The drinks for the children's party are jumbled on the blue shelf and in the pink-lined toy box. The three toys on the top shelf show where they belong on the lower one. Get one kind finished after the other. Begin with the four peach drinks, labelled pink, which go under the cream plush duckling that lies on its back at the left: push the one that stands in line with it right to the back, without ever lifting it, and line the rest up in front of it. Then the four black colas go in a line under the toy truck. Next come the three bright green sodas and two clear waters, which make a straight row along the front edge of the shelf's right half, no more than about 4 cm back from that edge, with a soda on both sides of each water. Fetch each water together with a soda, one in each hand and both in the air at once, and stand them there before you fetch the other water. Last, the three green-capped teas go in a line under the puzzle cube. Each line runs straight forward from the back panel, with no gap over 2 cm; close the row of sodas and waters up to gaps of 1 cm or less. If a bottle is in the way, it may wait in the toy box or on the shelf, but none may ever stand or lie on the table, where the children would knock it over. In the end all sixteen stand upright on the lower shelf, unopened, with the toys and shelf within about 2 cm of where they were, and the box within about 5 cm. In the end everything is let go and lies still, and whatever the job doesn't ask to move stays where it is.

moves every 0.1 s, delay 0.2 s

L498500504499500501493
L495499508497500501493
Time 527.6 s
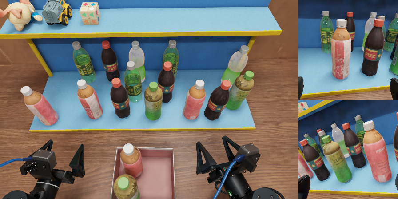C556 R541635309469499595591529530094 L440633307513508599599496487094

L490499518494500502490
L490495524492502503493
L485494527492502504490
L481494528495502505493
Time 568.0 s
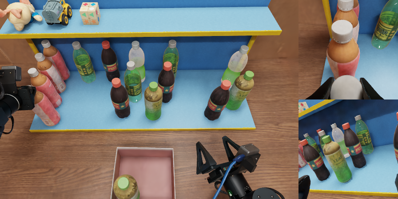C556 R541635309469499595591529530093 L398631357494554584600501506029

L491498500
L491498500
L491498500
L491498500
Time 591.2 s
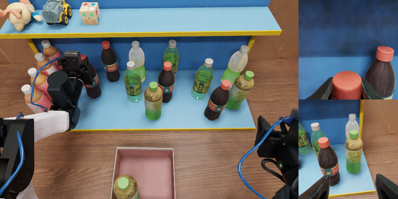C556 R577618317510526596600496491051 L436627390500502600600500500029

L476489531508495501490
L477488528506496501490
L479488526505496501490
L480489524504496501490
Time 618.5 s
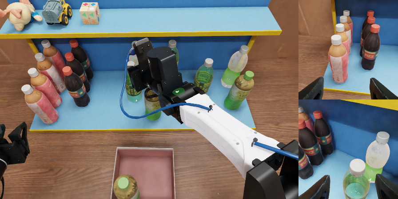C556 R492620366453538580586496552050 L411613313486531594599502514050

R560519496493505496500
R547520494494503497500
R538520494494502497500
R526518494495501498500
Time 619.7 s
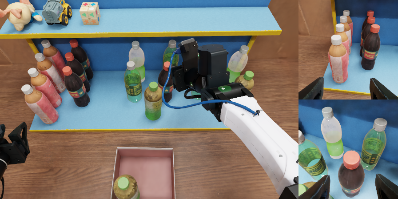C556 R520624365464547581590496543050 L411613313486531594599502514050

R502506498
R501503499
hold
hold
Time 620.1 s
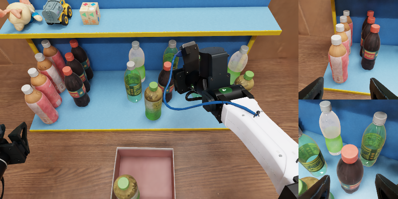C556 R520626365464548580590496543050 L411613313486531594599502514050

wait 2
R496503504
R492505508
R485513519
R480520531500499500500
R477525538
R477519538
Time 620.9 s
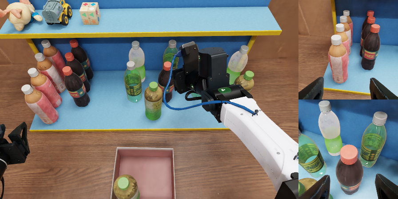C556 R519630368464549579590496543050 L411613313486531594599502514050

R482507531
R486500525503501501500
R490497518503502501500
R491495514503502501500
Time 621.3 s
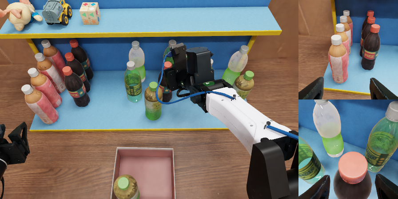C556 R515637375463551578589496545050 L411613313486531594599502514050

R492496511
R492496511
R492496511
R492496511
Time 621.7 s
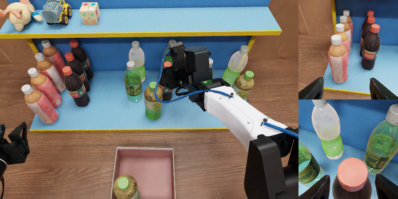C556 R514637376463550578589496545050 L411613313486531594599502514050

R494498507
R498499504
R499500503
R500499502
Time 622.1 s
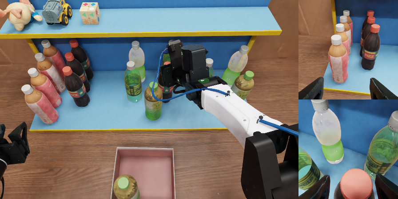C556 R512636379464549579590496544050 L411613313486531594599502514050

hold
hold
hold
R499500500500499500460
R500500500500499500460
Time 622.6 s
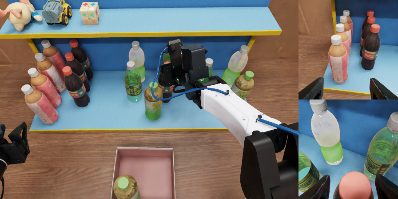C556 R513636379464549580590496543050 L411613313486531594599502514050

R499500500500499500471
R500500500500500500472
R500500500500500500472
R500500500500500500472
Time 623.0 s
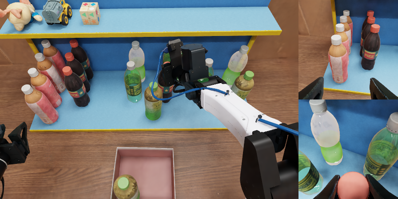C556 R513636379464548580590496543028 L411613313486531594599502514050

R500489499
R500478500
R504474499
R508470499
R514462493505499501490
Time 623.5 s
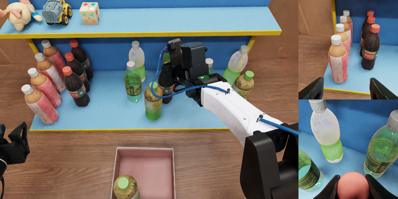C556 R513636378465553577590497543028 L411613313486531594599502514050

R518453486506497501490
R526450471507495502490
R531447460509493502490
R525447445511491502490
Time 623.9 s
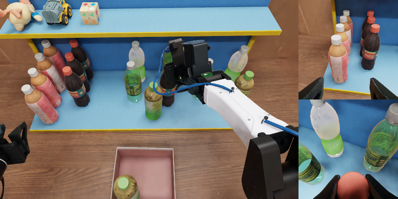C556 R517635375464557574590499544028 L411613313486531594599502514050

R515451435511489502490
R494458429510486503490
R478465428509485503490
R464471435508486503490
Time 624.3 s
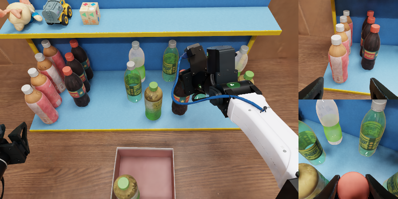C556 R525627358460555573587498549028 L411613313486531594599502514050

R452475440507486503490
R443478454506488503490
R442481466505491503490
R440483484505494503490
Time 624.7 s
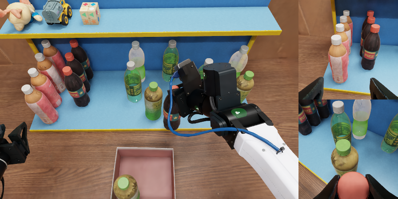C556 R509624339448553567578497563028 L411613313486531594599502514050

R439482498505496503490
R436479513505497504490
R435470522507497505490
R434462526508496507490
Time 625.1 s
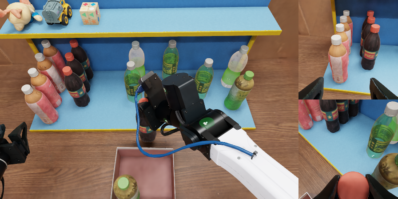C556 R486628333442557558569498572028 L411613313486531594599502514050

R432459526509495507490
R431462524508494507490
R431465522507494507490
R432470521506494507490
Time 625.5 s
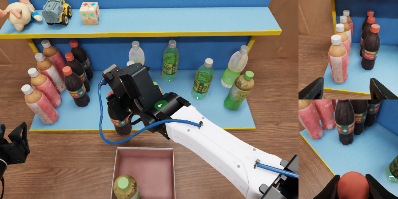C556 R462627341437556554563497577028 L411613313486531594599502514050

R433473520506493507490
R440476518506494507490
R447478516506494507490
R457483515506495507490
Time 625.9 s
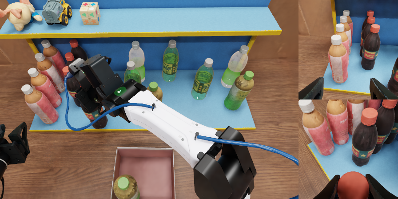C556 R437632348433556548557497582028 L411613313486531594599502514050

R464487514506495507490
R471486511506496507490
R475490509505496505490
R482494504504496504490
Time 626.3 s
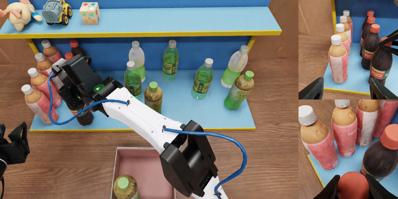C556 R426635353430553548555497584028 L411613313486531594599502514050

R488496500503497503490
R493497498502497502490
R494497497501497501490
R494497497501497501490
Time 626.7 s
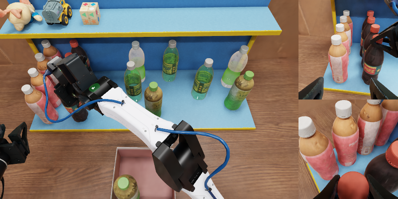C556 R423635355428550548554496584028 L411613313486531594599502514050

R495496497501497501490
R495496496501497501490
R496496496
R496496496
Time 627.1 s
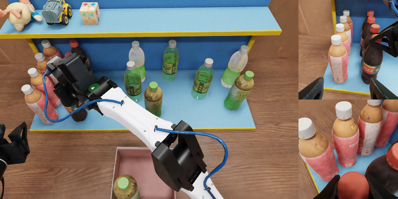C556 R422635356428550548554496584028 L411613313486531594599502514050

R497497497
R497497497
R497497498
R498497498
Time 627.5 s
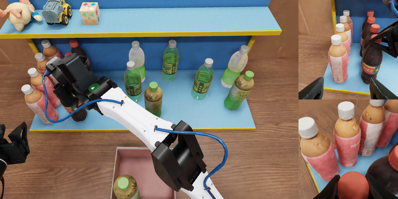C556 R422635355427550547552496585028 L411613313486531594599502514050

R498497498
R499497499
R499497499
R500497500
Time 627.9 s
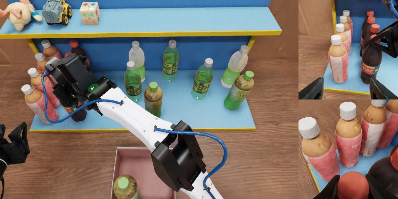C556 R422635355427550547552496586028 L411613313486531594599502514050

R500497500
R500497500
R500497500
R500497500
R500497500
R500498500
R500497500
R500498500500501501523
R500498500500501501523
R501499501500501500519
R506505502499502497500
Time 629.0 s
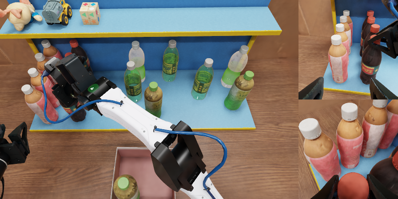C556 R420633354425547546551496586049 L411613313486531594599502514050

R507505504499502497500
R507505504500502498500
R506503505
R509504502
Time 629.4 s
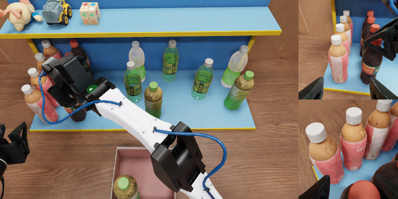C556 R420634353425548546550497586050 L411613313486531594599502514050

R512504498
R522496493
R531484490500502499500
R541475494502504501500
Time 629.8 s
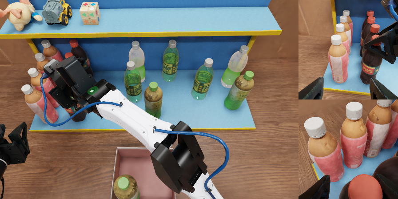C556 R422637352426550545551497586050 L411613313486531594599502514050

R547472499504505503500
R559480510504508504500
R568489517503511504500
R577497524503514504500
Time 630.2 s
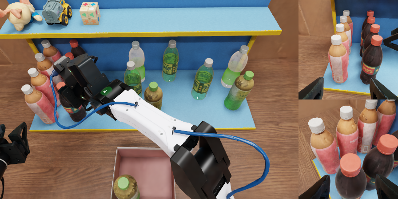C556 R435626351426544551555496583050 L411613313486531594599502514050

R580498526504515505500
R580498526504515506500
R579498526504515506500
R576499525504514505500
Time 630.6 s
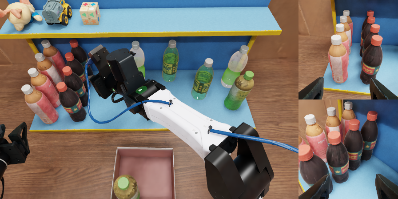C556 R461622362433534566569495572050 L411613313486531594599502514050

R572501523504513505500
R570503522504513505500
R570505522505513505500
R567510521506513506500
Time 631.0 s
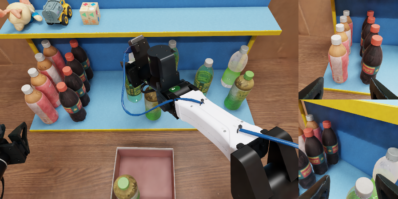C556 R486618373444523580581495559050 L411613313486531594599502514050

R563515521506513506500
R555526519507514506500
R549537521507515506500
R541555521504516504500
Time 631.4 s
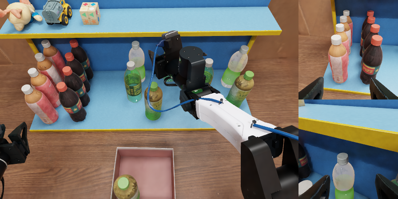C556 R507613382456504590590494544050 L411613313486531594599502514050

R538568522500517503500
R533562518500515503500
R530551514500514502500
R524542510498511501500
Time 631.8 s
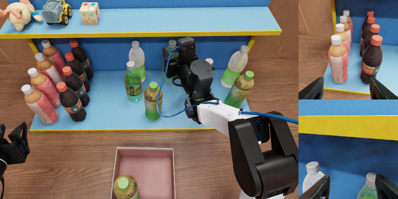C556 R517622389469489594595495531050 L411613313486531594599502514050

R518537507497509501500
R513531504496506500500
R511528502495504500500
R509525501495503499500
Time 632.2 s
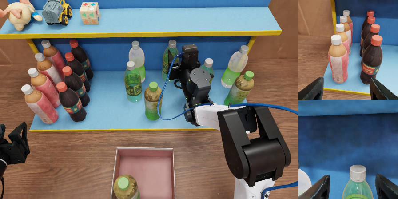C556 R521626392477484596597496523050 L411613313486531594599502514050

R508525501495503499500
R508524501495503499500
R508525501495503499500
R506523500495502499500
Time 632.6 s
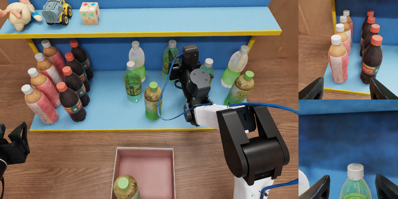C556 R522627392478485596597496522050 L411613313486531594599502514050

R504516500496501500500
R502506500
hold
hold
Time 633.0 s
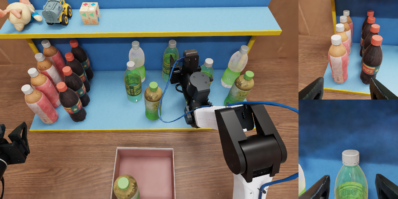C556 R524632392479489597598496520050 L411613313486531594599502514050

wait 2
R498501505
R497501510
R494501525
R491494538
R490486542504500500500
R491483539505500500500
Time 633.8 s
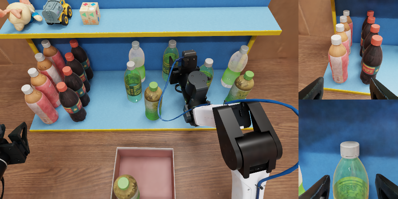C556 R523637398479493598598497521050 L411613313486531594599502514050

R492482530505500500500
R494484522504500500500
R496485513504500500500
R497486507504500500500
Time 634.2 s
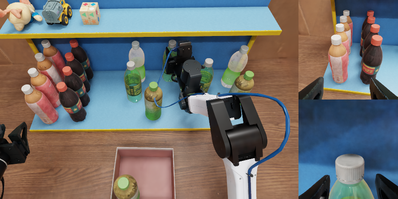C556 R520636408479492598598497520050 L411613313486531594599502514050

R497487505503500500500
R497488504503500500500
R497487504503500500500
R497487504503500500500
R497489503
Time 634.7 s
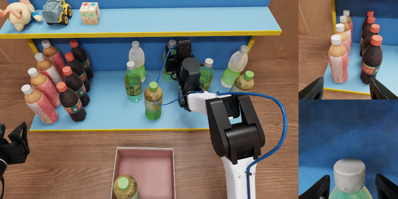C556 R520635409480491598598497520050 L411613313486531594599502514050

R498494502
R498498501
hold
hold
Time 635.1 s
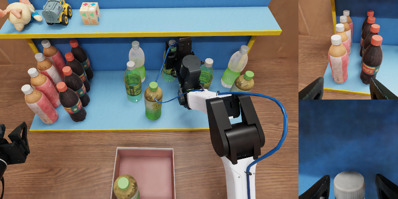C556 R520632410480489597598497520050 L411613313486531594599502514050

hold
R500501500500500500460
R500500500500500500460
R500500500500500500470
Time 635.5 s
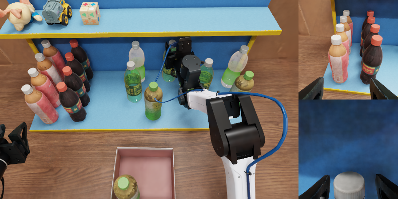C556 R520632410480489597598497520030 L411613313486531594599502514050

R500500500500500500472
R500500500500500500472
R500500500500500500472
R500491500
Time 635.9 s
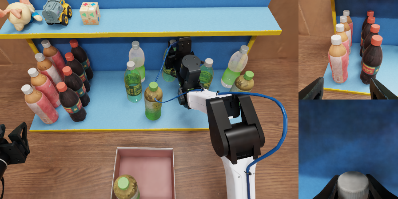C556 R520633410480489597598497520029 L411613313486531594599502514050

R500483500
R500483494
R499483487
R500485479
R502486471502502500490
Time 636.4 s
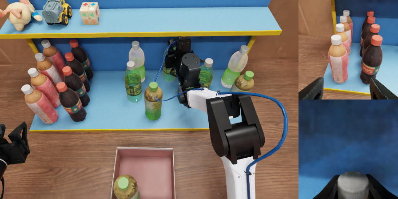C556 R520633411480491598598497520029 L411613313486531594599502514050

R502485465502503500490
R501484462502503500490
R502474457502503500490
R503463454502503500490
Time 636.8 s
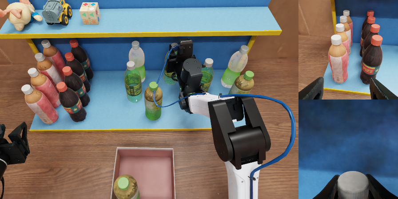C556 R522633403483491598598497517029 L411613313486531594599502514050

R507457448503504501490
R511451444506505501490
R520451437508506502490
R528450431510507502490
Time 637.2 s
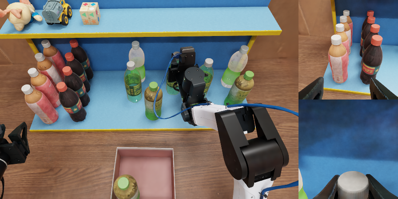C556 R524633389486498599599496514029 L411613313486531594599502514050

R541451432511508502490
R550454436512508502490
R555459445513507502490
R557466453513507502490
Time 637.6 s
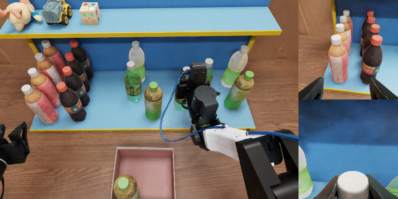C556 R534631369493501600600495507029 L411613313486531594599502514050

R545475461512503502490
R533481467510500501490
R516488476510497501490
R506491482511496501490
